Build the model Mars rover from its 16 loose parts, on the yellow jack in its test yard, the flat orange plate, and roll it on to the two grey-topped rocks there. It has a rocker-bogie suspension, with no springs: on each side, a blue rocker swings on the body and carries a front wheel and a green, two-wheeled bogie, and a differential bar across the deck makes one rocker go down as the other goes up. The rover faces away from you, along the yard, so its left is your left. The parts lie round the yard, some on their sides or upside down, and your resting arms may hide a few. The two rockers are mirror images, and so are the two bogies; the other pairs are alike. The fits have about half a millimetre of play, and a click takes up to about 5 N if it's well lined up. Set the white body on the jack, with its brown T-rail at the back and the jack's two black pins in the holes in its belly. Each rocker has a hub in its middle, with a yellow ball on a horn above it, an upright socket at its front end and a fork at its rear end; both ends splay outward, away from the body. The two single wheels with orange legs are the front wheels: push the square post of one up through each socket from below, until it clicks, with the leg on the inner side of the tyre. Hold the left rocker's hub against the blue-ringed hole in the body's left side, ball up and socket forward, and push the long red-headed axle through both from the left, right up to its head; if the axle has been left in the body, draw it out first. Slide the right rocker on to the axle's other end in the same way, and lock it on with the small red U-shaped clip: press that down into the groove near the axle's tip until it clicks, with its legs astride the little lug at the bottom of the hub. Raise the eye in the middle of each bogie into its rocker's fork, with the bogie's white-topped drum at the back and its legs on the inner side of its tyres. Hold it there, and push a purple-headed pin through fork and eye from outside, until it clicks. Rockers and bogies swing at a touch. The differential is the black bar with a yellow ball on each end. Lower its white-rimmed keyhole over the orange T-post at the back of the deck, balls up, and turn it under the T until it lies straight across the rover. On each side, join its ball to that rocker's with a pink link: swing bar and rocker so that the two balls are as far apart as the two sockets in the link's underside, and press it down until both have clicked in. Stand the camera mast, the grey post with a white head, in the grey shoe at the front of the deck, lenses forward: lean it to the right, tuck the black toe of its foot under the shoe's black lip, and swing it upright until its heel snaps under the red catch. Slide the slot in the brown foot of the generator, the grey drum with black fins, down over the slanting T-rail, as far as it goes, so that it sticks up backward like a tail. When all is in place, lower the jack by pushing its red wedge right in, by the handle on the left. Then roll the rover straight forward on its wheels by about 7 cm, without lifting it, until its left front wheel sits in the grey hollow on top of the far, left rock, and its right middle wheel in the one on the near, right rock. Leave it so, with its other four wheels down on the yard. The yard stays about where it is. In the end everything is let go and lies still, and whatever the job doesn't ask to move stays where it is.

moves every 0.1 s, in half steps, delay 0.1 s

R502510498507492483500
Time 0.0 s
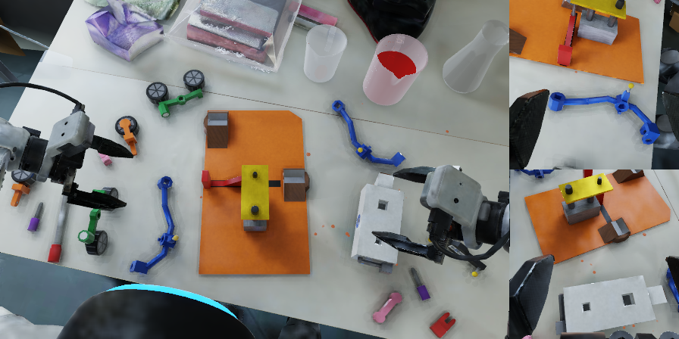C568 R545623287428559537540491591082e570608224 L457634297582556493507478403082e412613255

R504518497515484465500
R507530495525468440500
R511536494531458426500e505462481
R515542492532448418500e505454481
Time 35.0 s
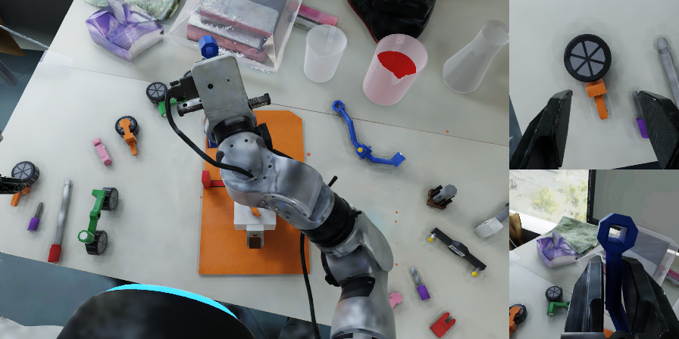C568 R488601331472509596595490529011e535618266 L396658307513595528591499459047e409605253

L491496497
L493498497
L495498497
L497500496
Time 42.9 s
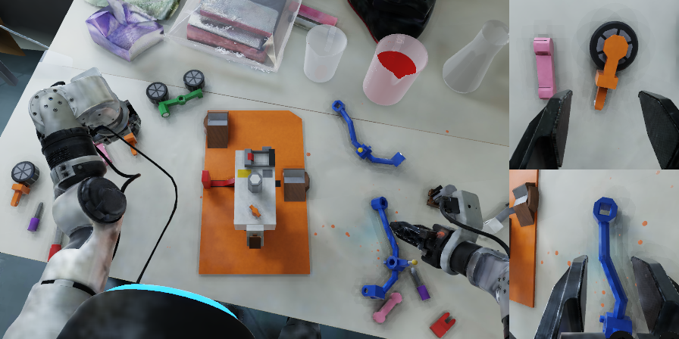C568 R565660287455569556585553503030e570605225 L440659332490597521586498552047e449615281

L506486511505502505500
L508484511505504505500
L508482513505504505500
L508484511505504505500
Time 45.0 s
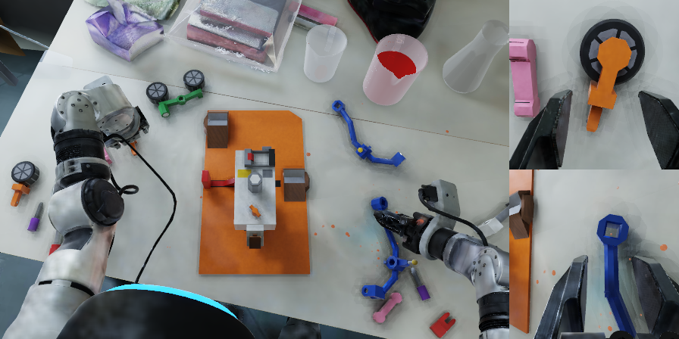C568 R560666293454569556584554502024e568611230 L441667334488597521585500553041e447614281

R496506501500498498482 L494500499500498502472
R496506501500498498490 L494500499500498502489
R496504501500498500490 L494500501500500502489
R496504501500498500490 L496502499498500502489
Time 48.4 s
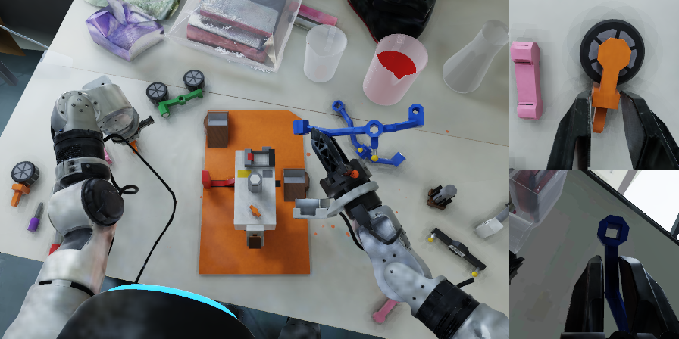C568 R520620313450494586446424463010e568608236 L440667334486597521585501553018e447614281

R454458505570472427490
R462462506565476434490
R472470504549482450490
R481476505539488462490
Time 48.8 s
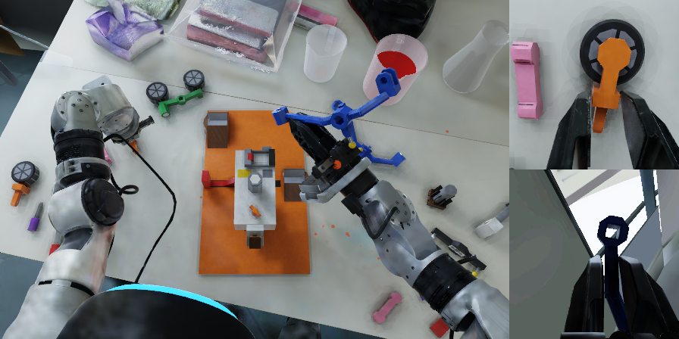C568 R512615314431487571434472431010e566608241 L440667334486597521585501553018e447614281

R490480503523494480490
R496484503513498492490
R500484502508500499490
R502484502506500499490
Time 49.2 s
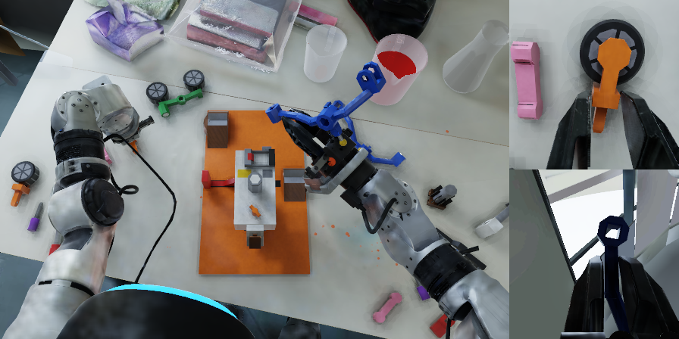C568 R510615314426489566435488425010e566607243 L440667334486597521585501553018e447614281

R502484502506502501490
R503484504506502501490
R503484504
R500488502
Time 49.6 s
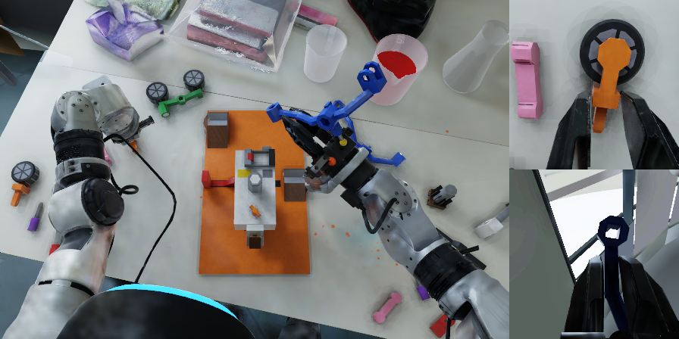C568 R510614314426488566435489425010e566607243 L440667334486597521585501553018e447614281

R502492502
hold
hold
hold
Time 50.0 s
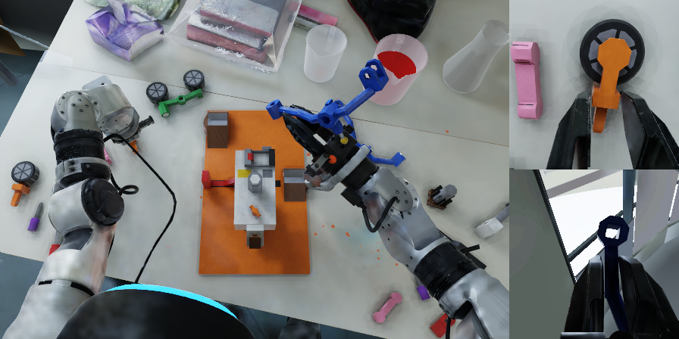C568 R510613314427486566434490425010e565607244 L440667334486597521585501553018e447614281

hold
L500474500
L500448500
L503404504
L505374505
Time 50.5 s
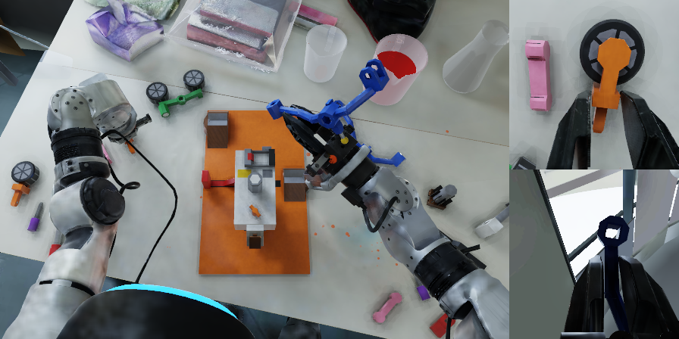C568 R511613314427486567434490425010e566607244 L439662333485597519585503553018e448613281

L505370503
L502382500
L502412498
L499436494
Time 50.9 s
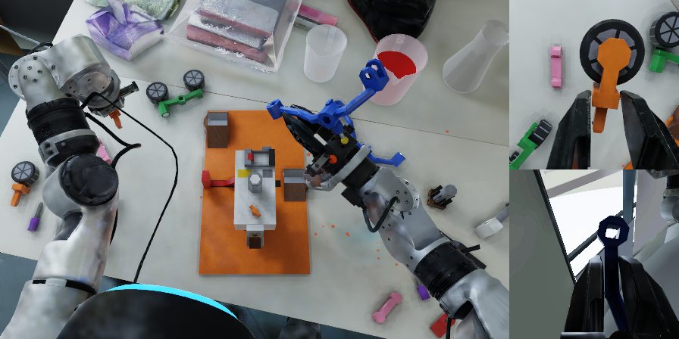C568 R511613314427486566434490425010e566607244 L440640335486597522585500553018e450603284

L497470494
L497486496
hold
L502494502
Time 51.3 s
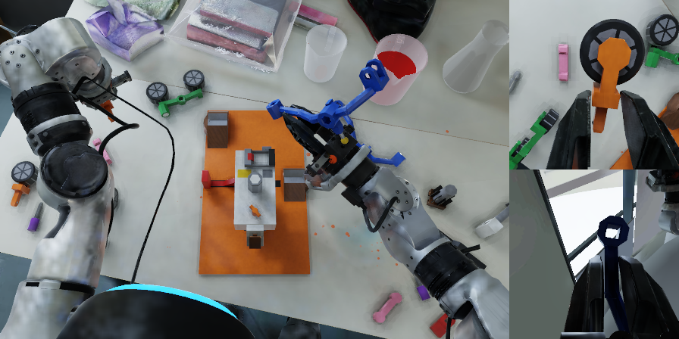C568 R511613314427486566434490425010e566607244 L439635334486597520584501554018e451597284

L503494504
L503494504
L500494502
L500496502
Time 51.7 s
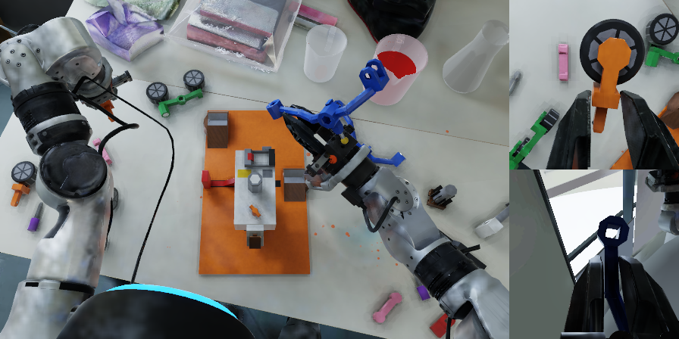C568 R511613314427486566434490425010e566607244 L440635334486597520585501553018e451597284

hold
hold
L498500502500498500490e500500500
L491500505504492501490e502506500
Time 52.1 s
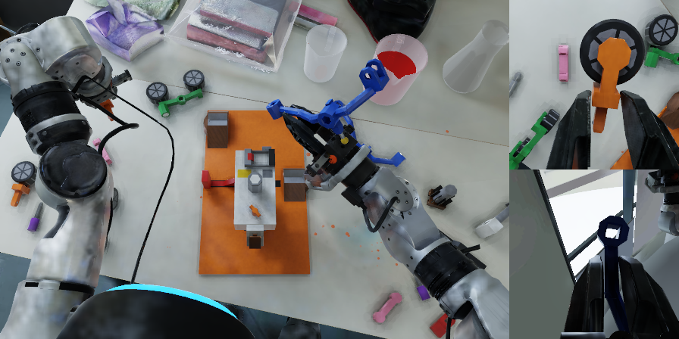C568 R511613314427486566434490425010e566607244 L440634334486597521585501553018e451596284

L479500509507482505490e504512499
L470498515513472506490e506522499
L463496522522466509490e506528499
L460488528530462510490e510536499
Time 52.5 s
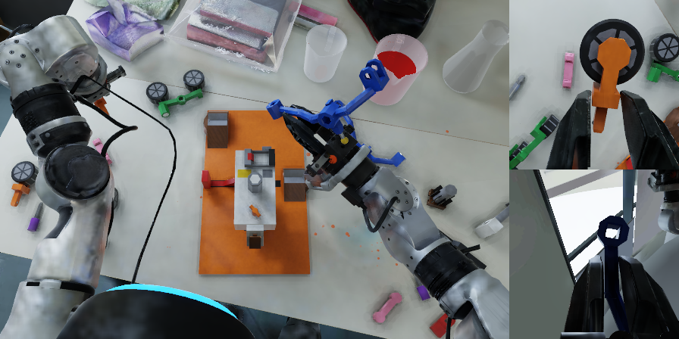C568 R511613314427486566434490425010e566607244 L435634335480595523578501562018e451598284

L459474537538462512490e510538497
L464458542549464515490e507542495
L479446548557470516490e509548493
L502430552565480514490e510550488
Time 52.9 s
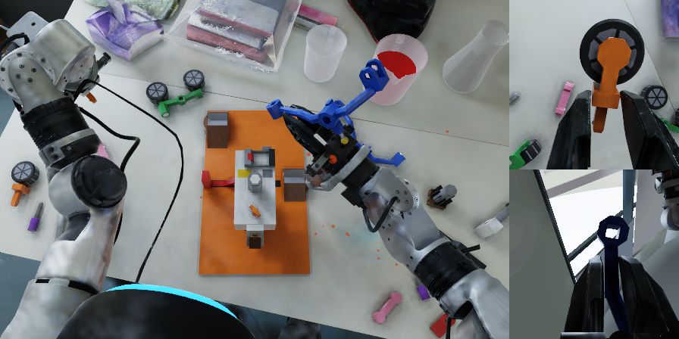C568 R511613314427486566434490425010e566607244 L428630341466586537563492577018e452605284

L528418552571492512490e510550486
L562412547574504509490e512552484
L593410539574518505490e511554480
L625414524572530497490e511552476
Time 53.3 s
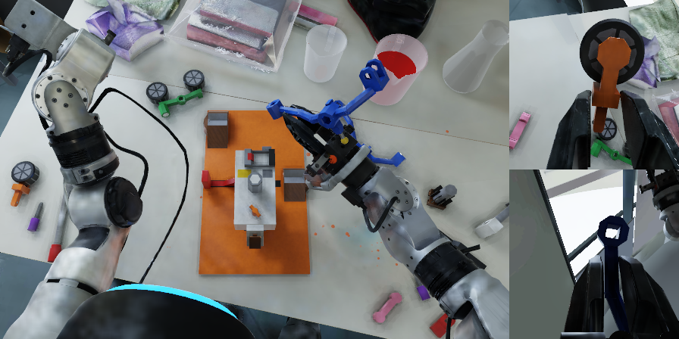C568 R511613314427486566434490425010e566607244 L433618349458564565561467572018e454614281

L651422506567540490490e510550474
L670436485560550483490e510550472
L675448464551554478490e510546470
L672462444542558471490e509544468
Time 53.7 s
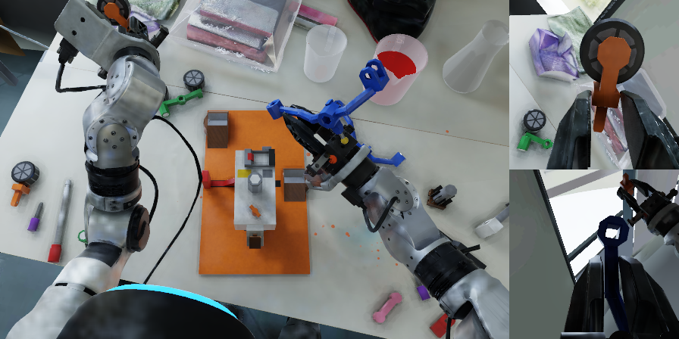C568 R511613314427486566434490425010e566607244 L459606350479536591572442539018e455623277

L659470429534556469490e507540469
L640478420524554468490e508534471
L615482420516548469490e506530473
L590488428510540470490e505524477
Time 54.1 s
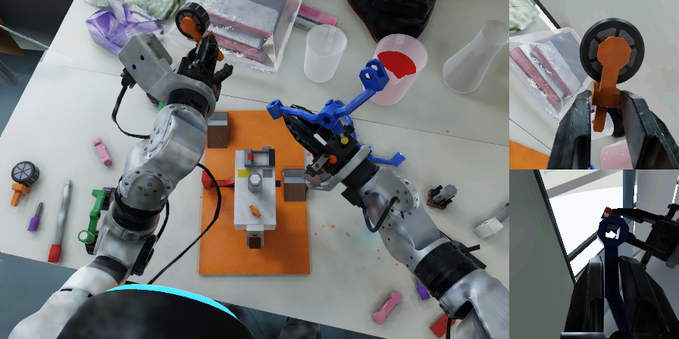C568 R511613314427486566434490425010e566607244 L487601338516519597569428503018e457629272

L562490442506530475490e503518481
L535494462504518483490e502512488
L512496484500506490490e503508491
L497498496499500494490
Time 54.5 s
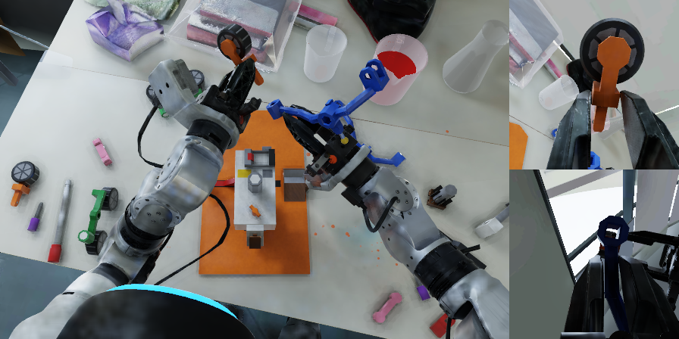C568 R511613314427486566434490425010e566607244 L499600329535513593560421488018e457632269

L490500501499498494490
L490500503499498494490
L490500503499496494490
L488500504497496496490
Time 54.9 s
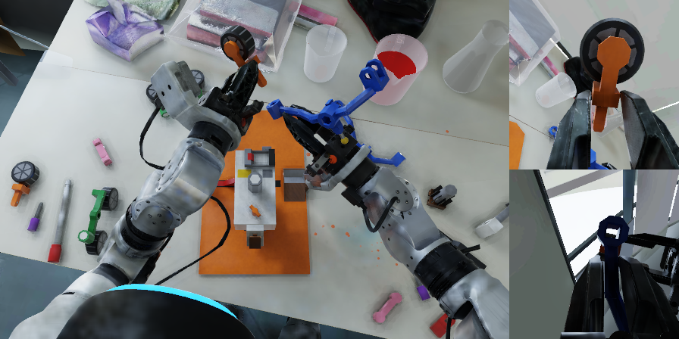C568 R511613314427486566434490425010e566607244 L500600328536512592559420487018e457632269

L488500504
L490500503
hold
hold
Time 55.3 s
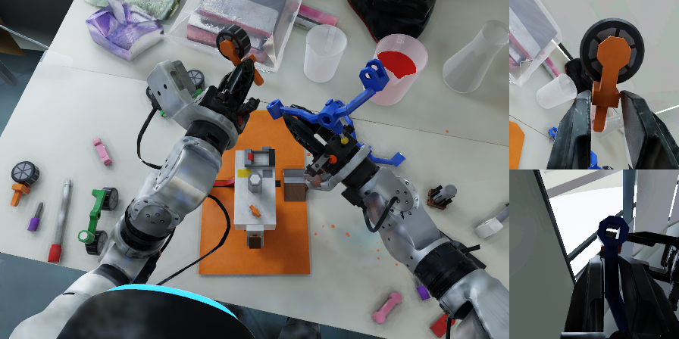C568 R511613314427486566434490425010e566607244 L498600329535512593558419489018e457633269

L509510491
L518518483
L516514485
L509502493
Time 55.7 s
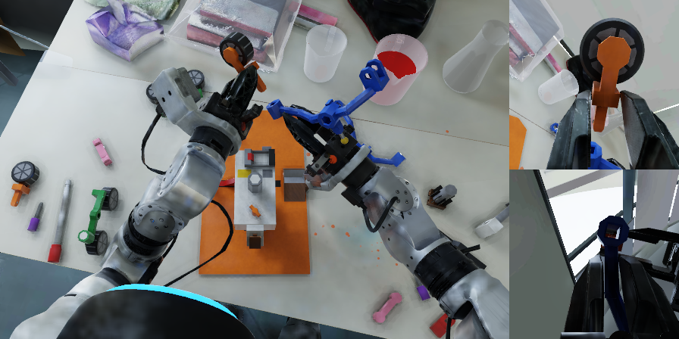C568 R511613314427486566434490425010e566607244 L500602327535514593558419490018e458634267

hold
hold
hold
L504506497502502500490
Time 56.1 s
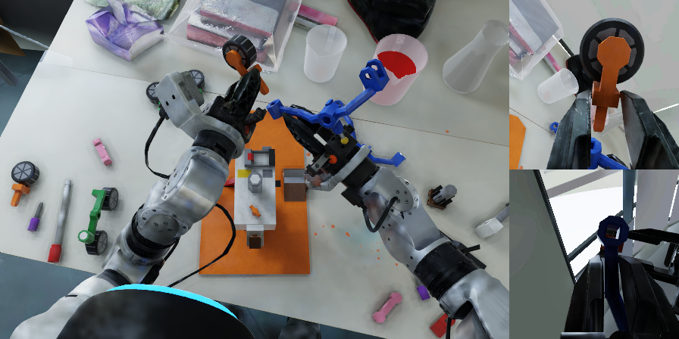C568 R511613314427486566434490425010e566607244 L500602327535513593558420489018e458634267

L507512495502504502490
L511516494503506504490
L513514492503508506490
L509510495503506504490
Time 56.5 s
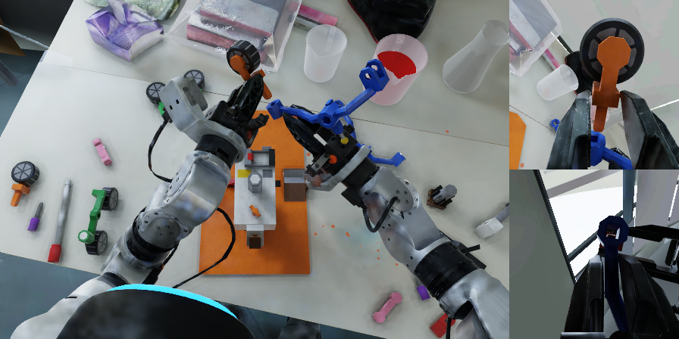C568 R511613314427486566434490425010e566607244 L502604326537512592559420487018e458635265

L506506497
L504502497
hold
L504506497
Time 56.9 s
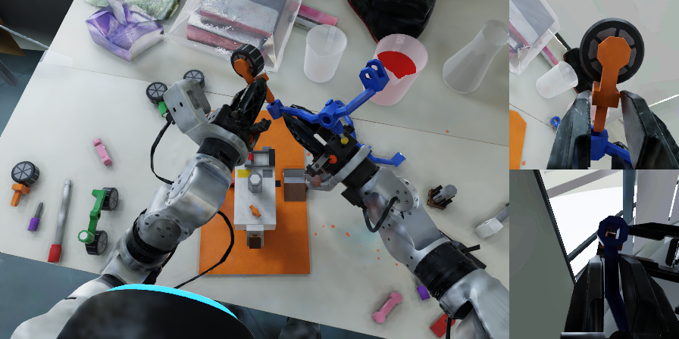C568 R511613314427486566434490425010e566607244 L503605326539512591559421485018e457636265

L505506495
L505508493
L507508493
L505504495
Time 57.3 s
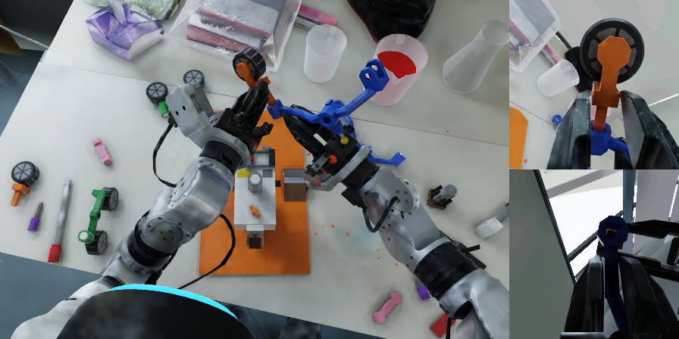C568 R511613314427486566434490425010e566607244 L503607325539512591560421485018e458636264

hold
hold
hold
L505504495
L509510491
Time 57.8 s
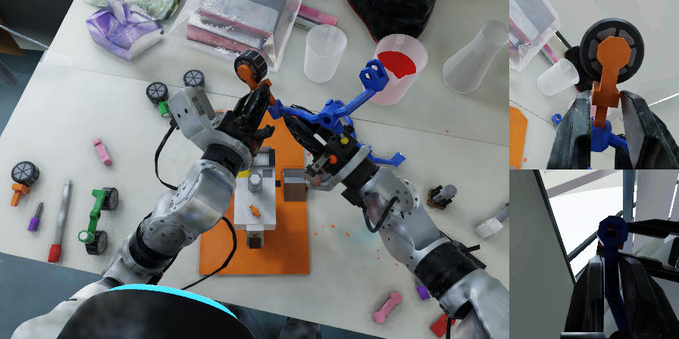C568 R511613314426486566434490425010e566607244 L504607324539512591560421485018e458637263

R498498500 L512514488
R498496500 L514516486
R498490500 L520518483
R498490500504500501490 L516514485
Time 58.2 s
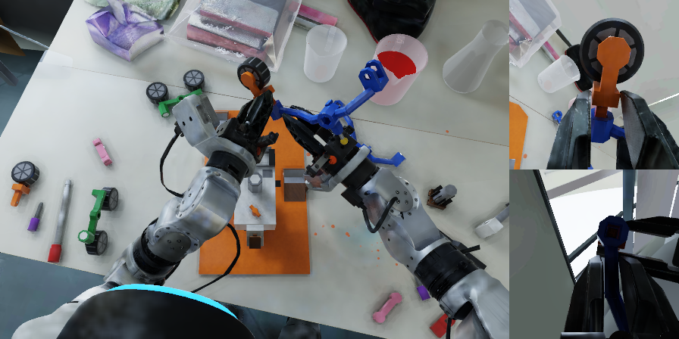C568 R511613314427487567434490425010e566607243 L505609323538512592559421485018e459638262

R496486499 L514512488
R496486501505498503490 L513514490496502503490
R494484499505498503490 L513516492495504505490
R494480501507498503490 L517520491493506505490
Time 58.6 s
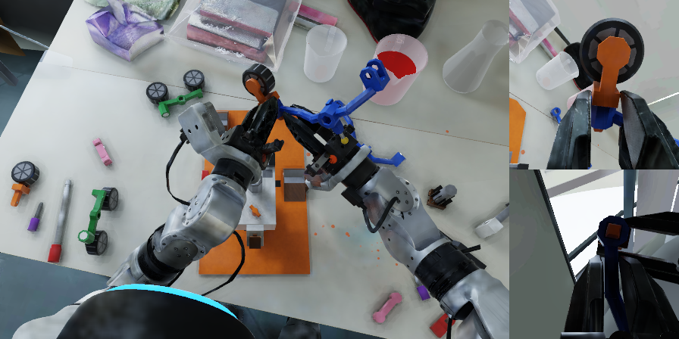C568 R511612314427486567434490425010e566607243 L507610321538511592559420485018e460639260

R494480501507498503490 L515518492495506505490
R494480501507498503490 L513516492497506505490
R496486499504498501490 L507510495499504504490
R496496499 L504504497498502502490
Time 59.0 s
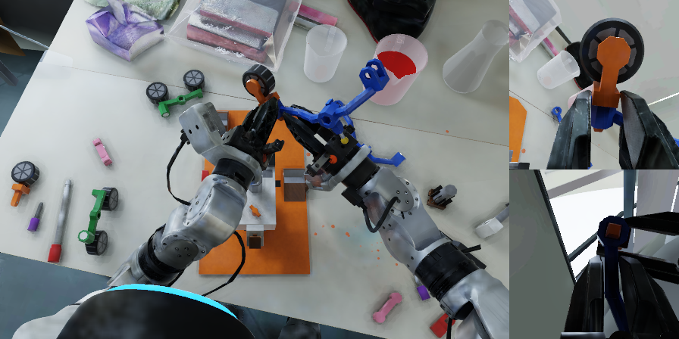C568 R511613314427487567434490426010e566607243 L507610321538512592559420486018e460639260

R498502498500500500490 L498498500500498502490
R498502498
hold
hold
